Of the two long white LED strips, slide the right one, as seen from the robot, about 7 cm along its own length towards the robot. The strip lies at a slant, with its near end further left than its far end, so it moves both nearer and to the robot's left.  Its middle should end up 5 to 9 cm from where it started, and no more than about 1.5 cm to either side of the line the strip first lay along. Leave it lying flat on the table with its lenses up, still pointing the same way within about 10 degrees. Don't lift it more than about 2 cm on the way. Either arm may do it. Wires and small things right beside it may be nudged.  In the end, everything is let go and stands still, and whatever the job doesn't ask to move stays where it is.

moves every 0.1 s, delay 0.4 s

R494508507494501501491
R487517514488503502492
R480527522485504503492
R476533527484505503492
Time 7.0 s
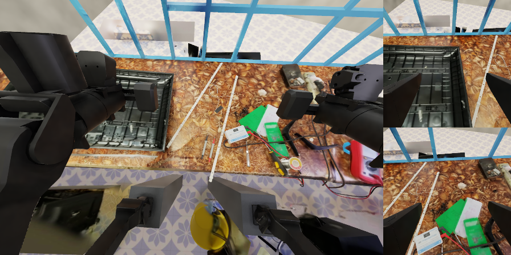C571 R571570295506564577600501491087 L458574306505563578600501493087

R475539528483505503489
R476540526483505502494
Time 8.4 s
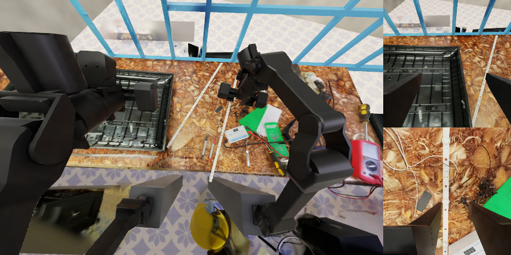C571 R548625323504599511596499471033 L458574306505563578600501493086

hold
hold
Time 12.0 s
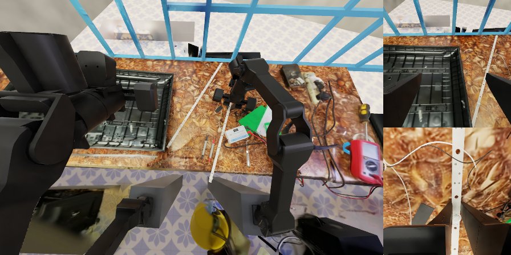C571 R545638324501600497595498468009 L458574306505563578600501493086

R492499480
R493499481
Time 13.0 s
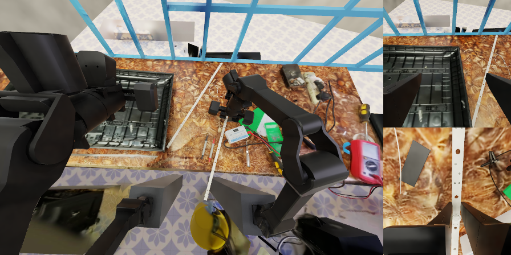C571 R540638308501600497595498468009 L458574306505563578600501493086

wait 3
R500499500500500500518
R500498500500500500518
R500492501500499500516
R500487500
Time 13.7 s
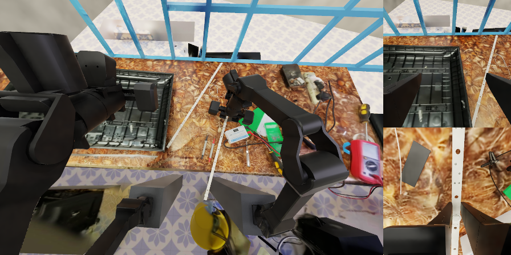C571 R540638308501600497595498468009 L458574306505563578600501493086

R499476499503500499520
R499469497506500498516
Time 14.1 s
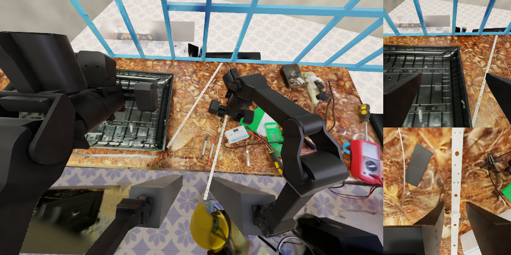C571 R540636309501600497595498468030 L458574306505563578600501493086

R499475495507500498513
R499482495505500498500
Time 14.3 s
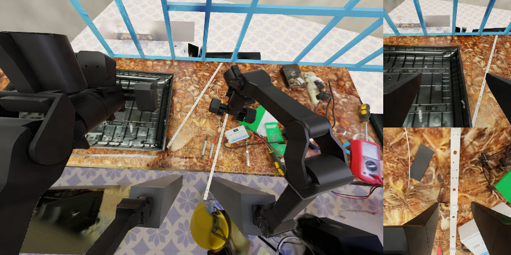C571 R539631308502600499595498469046 L458574306505563578600501493086

R500493497
R501498499
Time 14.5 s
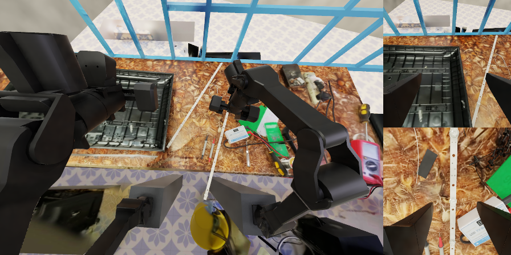C571 R539624307504600506595498469062 L458574306505563578600501493086

R501501499
hold
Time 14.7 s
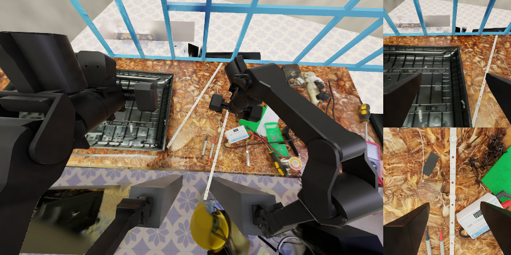C571 R539619306505599510595498469069 L458575306505563578600501493086

hold
hold
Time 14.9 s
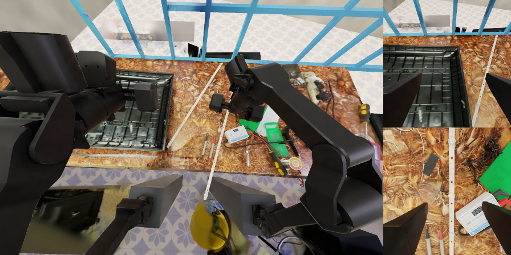C571 R539617306506599512595498469070 L458575306505563578600501493086

hold
hold
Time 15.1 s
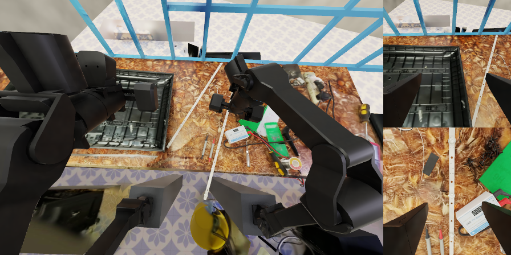C571 R539617306506599512595498469070 L458575306505563578600501493086

hold
hold
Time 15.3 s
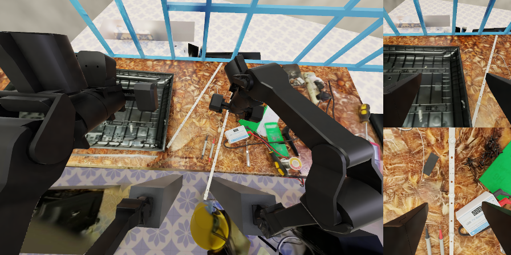C571 R539617306506599512595498469070 L458575306505563578600501493086

hold
hold
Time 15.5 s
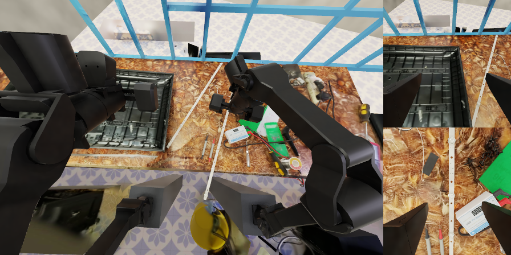C571 R539617306506599512595497469070 L458575306505563578600501493086

hold
hold
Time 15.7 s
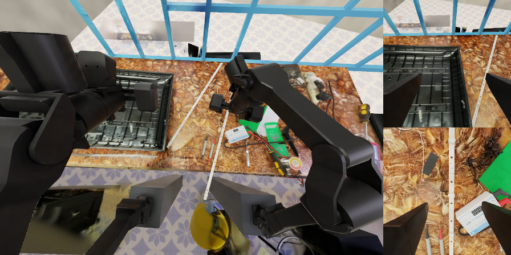C571 R539617306506599512595497469070 L458575306505563578600501493086

hold
hold
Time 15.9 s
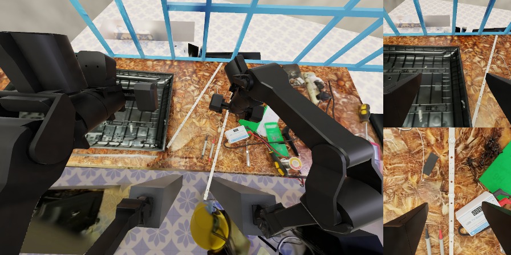C571 R539617306506599512595497469070 L458575306505563578600501493086

done
